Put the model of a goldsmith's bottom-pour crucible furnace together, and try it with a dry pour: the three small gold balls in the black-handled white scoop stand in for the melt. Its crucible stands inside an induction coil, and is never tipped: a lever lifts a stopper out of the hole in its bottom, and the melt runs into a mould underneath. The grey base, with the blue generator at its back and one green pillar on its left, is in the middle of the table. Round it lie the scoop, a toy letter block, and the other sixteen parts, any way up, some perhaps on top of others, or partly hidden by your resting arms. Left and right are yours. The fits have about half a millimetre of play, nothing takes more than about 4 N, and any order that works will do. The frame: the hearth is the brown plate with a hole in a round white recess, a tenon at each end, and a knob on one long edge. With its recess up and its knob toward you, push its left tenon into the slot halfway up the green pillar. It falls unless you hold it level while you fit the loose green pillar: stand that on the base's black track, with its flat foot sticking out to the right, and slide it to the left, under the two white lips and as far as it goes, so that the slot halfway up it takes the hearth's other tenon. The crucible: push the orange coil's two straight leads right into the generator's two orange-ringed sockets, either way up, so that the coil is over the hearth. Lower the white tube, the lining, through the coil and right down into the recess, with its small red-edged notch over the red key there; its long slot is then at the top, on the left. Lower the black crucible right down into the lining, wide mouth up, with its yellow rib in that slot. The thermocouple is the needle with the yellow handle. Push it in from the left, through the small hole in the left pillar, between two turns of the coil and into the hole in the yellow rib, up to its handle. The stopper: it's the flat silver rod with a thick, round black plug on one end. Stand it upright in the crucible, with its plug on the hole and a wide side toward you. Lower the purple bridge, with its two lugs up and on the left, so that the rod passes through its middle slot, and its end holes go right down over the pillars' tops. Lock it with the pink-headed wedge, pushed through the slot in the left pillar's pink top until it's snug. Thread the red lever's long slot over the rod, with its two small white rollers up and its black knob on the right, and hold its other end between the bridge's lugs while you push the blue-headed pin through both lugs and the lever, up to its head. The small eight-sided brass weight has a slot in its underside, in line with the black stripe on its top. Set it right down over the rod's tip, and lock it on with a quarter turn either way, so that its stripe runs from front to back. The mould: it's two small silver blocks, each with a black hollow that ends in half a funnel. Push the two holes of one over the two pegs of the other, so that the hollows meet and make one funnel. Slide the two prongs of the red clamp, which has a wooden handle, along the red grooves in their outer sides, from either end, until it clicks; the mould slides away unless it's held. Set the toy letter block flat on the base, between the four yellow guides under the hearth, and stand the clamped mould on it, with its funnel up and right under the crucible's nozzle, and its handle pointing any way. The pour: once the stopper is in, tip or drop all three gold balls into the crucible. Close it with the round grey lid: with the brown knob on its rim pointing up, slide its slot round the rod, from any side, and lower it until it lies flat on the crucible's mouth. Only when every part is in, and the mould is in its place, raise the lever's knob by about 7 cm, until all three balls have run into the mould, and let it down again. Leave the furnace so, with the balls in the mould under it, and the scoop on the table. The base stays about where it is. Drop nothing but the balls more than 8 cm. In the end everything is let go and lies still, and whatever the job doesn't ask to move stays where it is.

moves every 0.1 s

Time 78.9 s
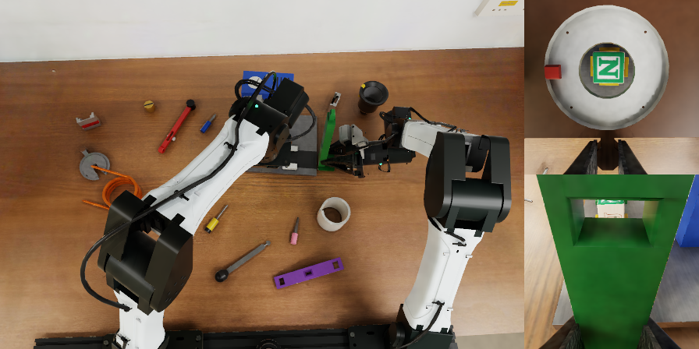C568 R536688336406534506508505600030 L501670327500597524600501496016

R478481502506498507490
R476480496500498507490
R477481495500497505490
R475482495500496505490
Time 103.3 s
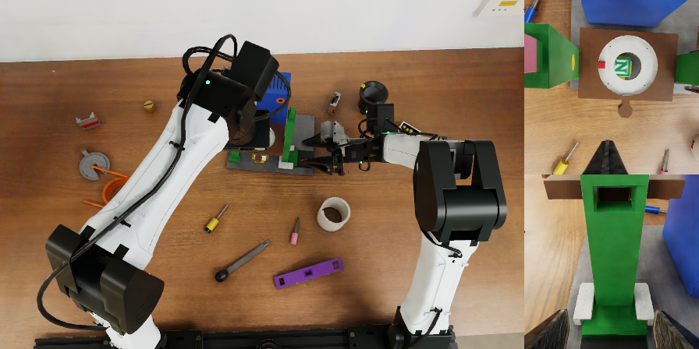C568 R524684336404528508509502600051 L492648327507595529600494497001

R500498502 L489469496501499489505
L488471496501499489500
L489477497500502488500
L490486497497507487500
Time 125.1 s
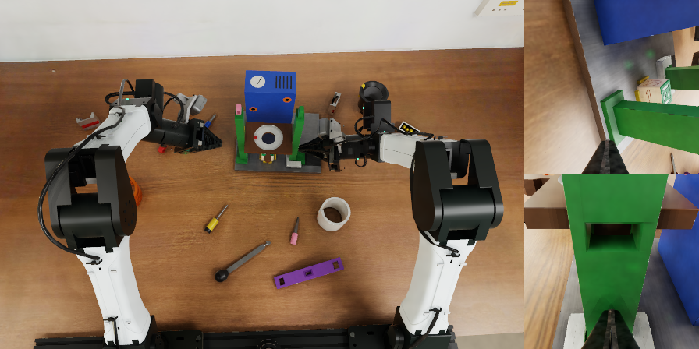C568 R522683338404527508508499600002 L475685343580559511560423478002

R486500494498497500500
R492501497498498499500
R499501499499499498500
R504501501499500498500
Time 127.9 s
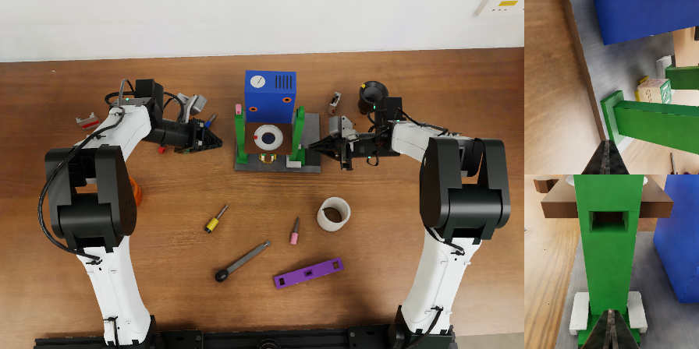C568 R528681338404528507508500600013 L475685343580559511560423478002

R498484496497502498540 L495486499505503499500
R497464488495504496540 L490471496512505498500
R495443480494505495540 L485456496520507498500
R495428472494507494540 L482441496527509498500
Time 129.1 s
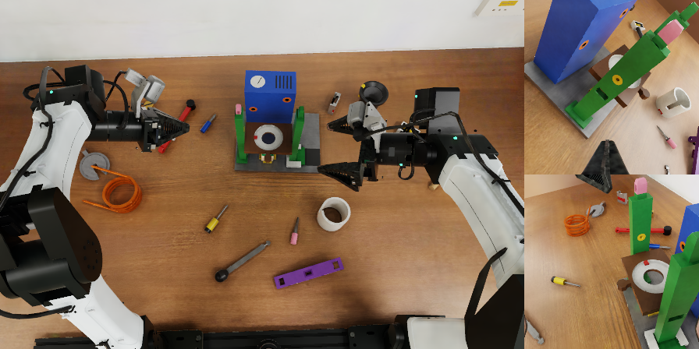C568 R528641319409537520527514595099 L462649334586545525548448429002

R492509489495502497500 L494455483525506502500
R488507491496501496500 L494454481526506502500
R488505491497501496500 L494459484523505502500
R478509493495501494500 L495457482524505502500
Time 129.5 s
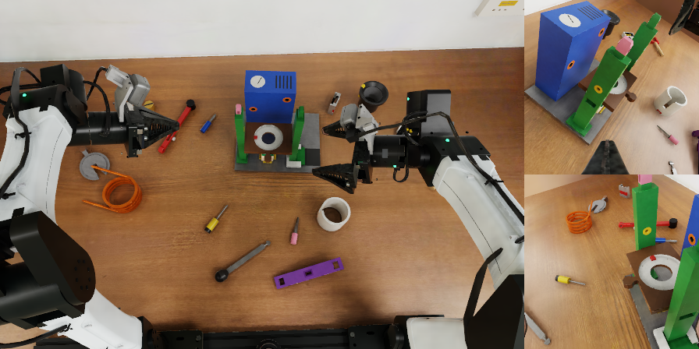C568 R525643318410539519528517595099 L459639330587540529545462419002

R468514494494501493500 L496458480525505503500
R469515492493501493500 L496462482523504503500
R469519492490503493500 L497462481523503503500
R467522494489505492500 L498464480521503503500
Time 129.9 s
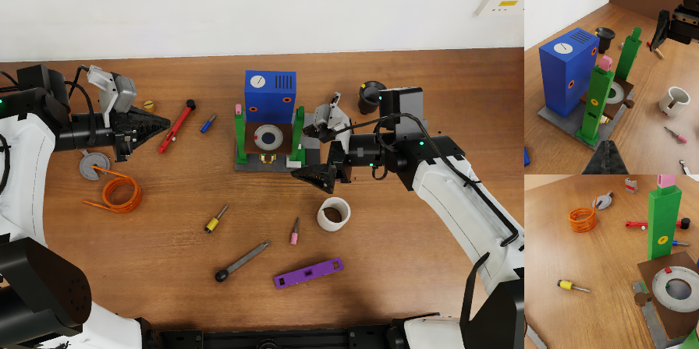C568 R514644317411544516526518595099 L458631326587536533543479412002

R460525493488505492500 L498465479520503503500
R474523494489505493500 L499472484516503502500
R475522494490507493500 L500477487514503502500
R471519494492507494500 L500480489513502502500
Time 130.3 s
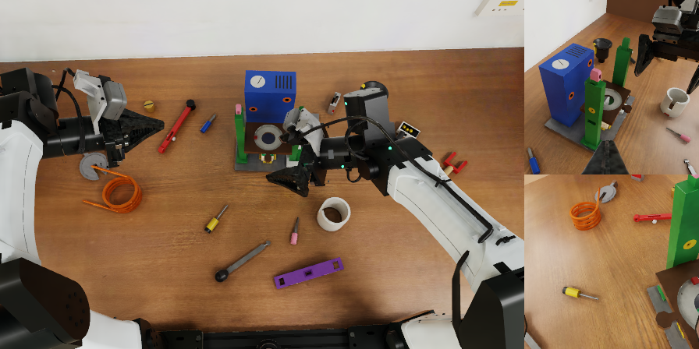C568 R503648316414549514528523593099 L457626323587533535541489409002

R461519490492507494500 L500479489513501503500
R473519491491507494500 L501480488511501502500
R474518490491508495500 L501483490508501502500
R471516491493509496500 L501487492506501501500
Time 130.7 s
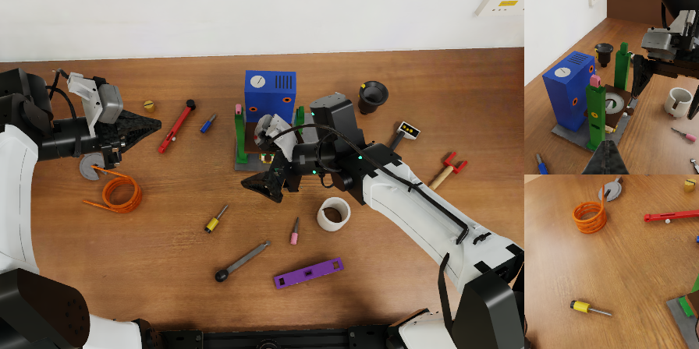C568 R492650314415552513530527592099 L457623321587532537540495408002

R462515486493508497500 L501489494505500501500
R474516488493508496500 L501489494505500501500
R476516488493509496500 L501489493504500501500
R473513487494510498500 L501490494503500501500
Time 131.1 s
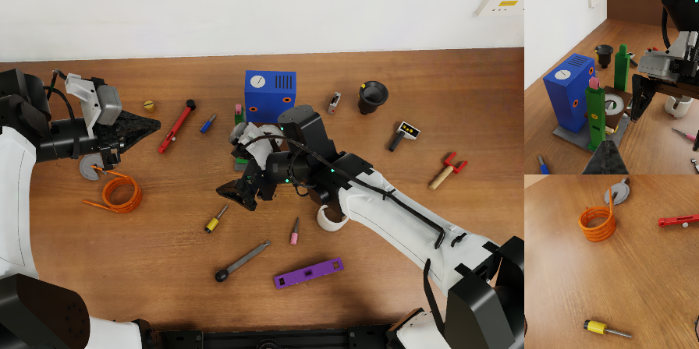C568 R481651310416552514533530589099 L457622320587532537540498408002

R465512482493509499500 L501493496
R477514485493508498500 L500497499
R478514485493509498500
R475509484494510500500
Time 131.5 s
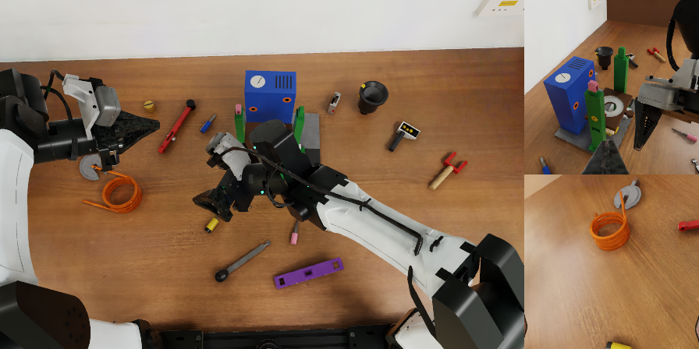C568 R471652305416552514536534587099 L457621320587532538540499408002

R467508477494510501500
R478510482494509500500
R480510483494509500500
R478508481494510501500
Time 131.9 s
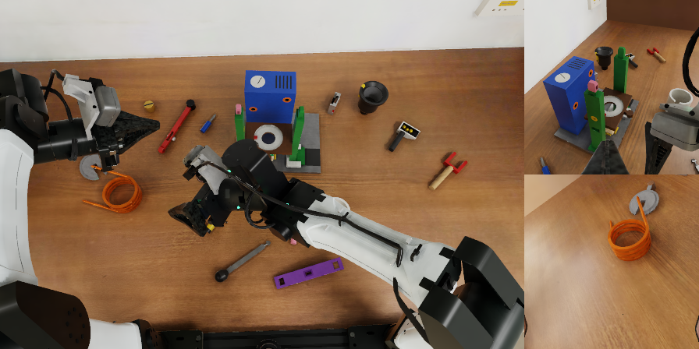C568 R461652298414550515537539584099 L457621320587532538540499408002

R472507474493510502500
R481508480494508501500
R479513490498508502500
R474517497502507504500
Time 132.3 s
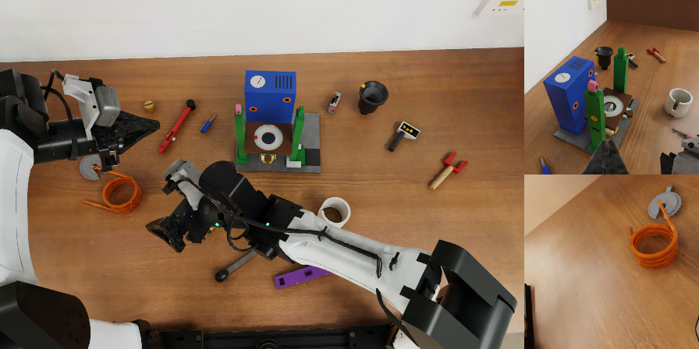C568 R452653292412546516537544582099 L457621320587532538540499408002

R479519496502505502500
R484525505506503501500
R485523517512502503500
R486527521514501502500
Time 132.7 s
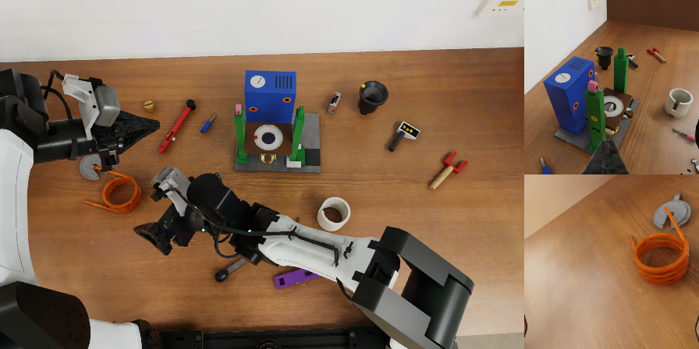C568 R445661293410540517534540585099 L457621320587532538540499408002

R488534522516500500500
R488530525519499502500
R490523525520499503500
R492526523520499502500
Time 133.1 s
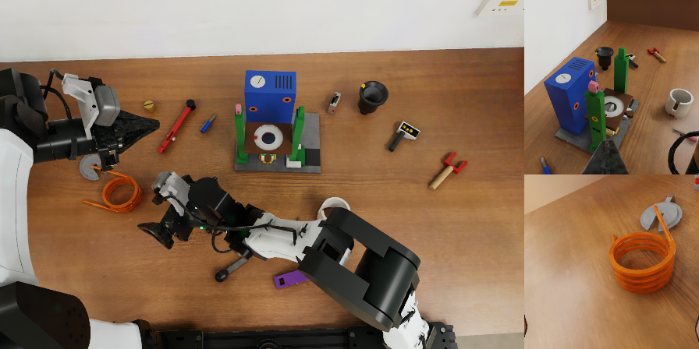C568 R441673299409535521531527591099 L457620320587532538540499408002

R492528521521498502500
R493522516517498502500
R488519513513499500500
R482511510511500501500
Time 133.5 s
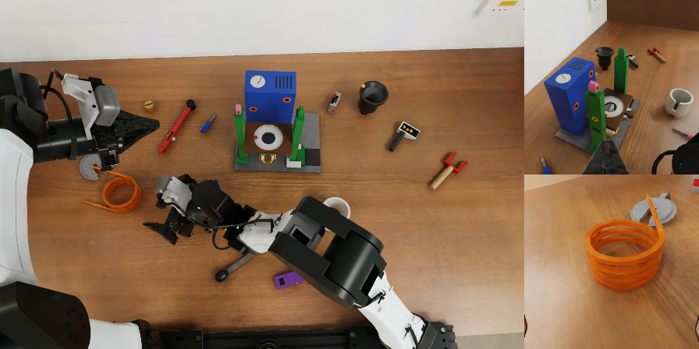C568 R438684304408531522528514595099 L457620320587532538540499408002

R481502509509500503500
R483500507506501502500
R483499506504502501500
R483498505503502501500
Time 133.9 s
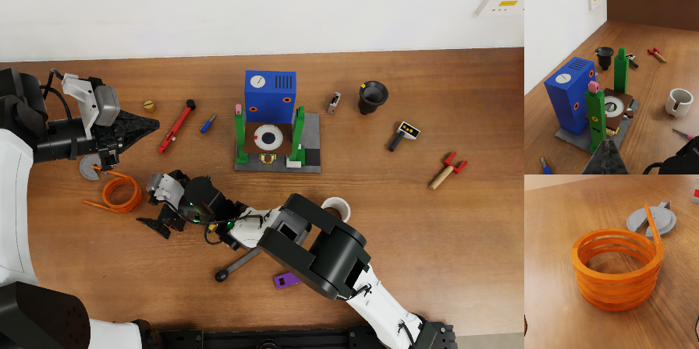C568 R433685307407529523526510596099 L457620320587532538540499408002

R485499502502502501500
R487501500
R489501498
R489500498
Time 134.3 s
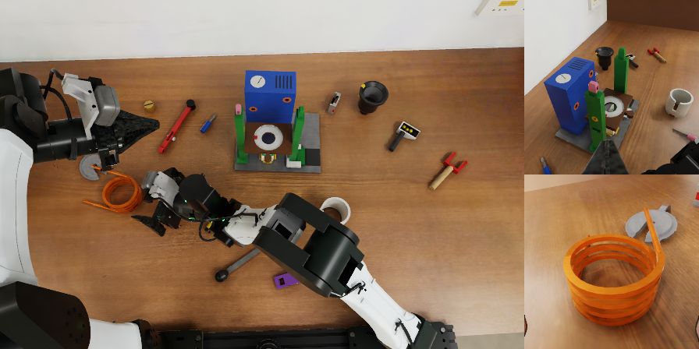C568 R430686308407528522526510596099 L457620320587532538540499408002

R488499498
R487500498
R489500498
R492500497
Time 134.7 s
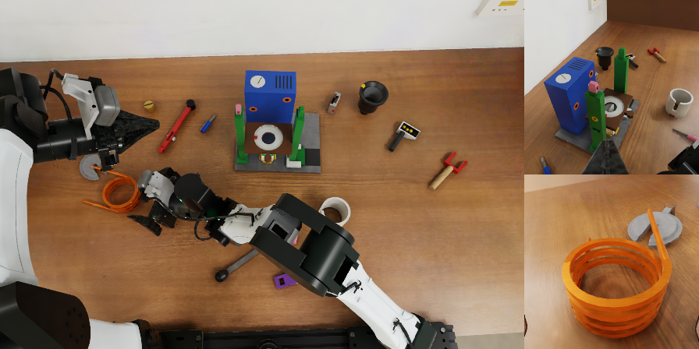C568 R428686309406528522525510596099 L457620320587532538540499408002

R495499497501503500500
R495498497501503500500
R495498497501503500500
R495498497501503500500
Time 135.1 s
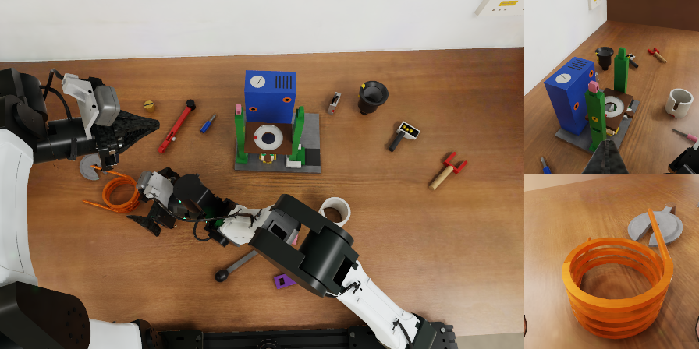C568 R427686308407528523526509596099 L457620320587532538540499408002

R496498498
R498499500
R500499502
R501499502
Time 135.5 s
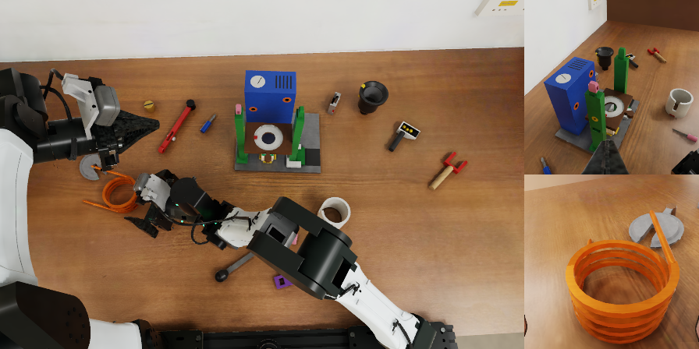C568 R426686308407528524528508596099 L457620320587532538540499408002

hold
hold
hold
R497500502
R494500503
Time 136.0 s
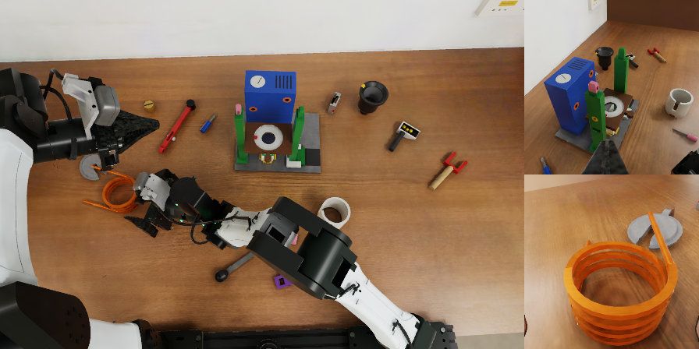C568 R426686308407528525528508596099 L457620320587532538540499408002

R487503507
R484506508500500500500
R488507505
R490507503
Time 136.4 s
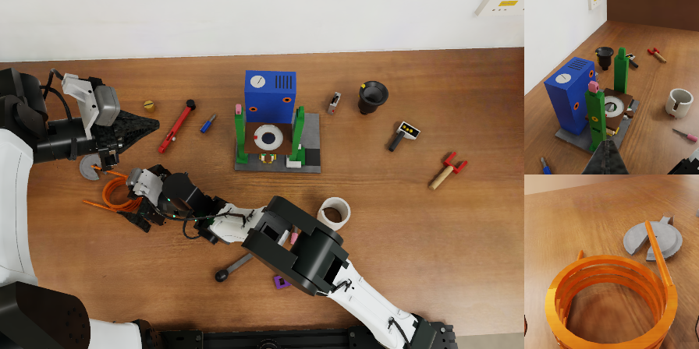C568 R421687311407527525528508596099 L457620320587532538540499408002

R489506502
R488505501
R491505500
R492505500
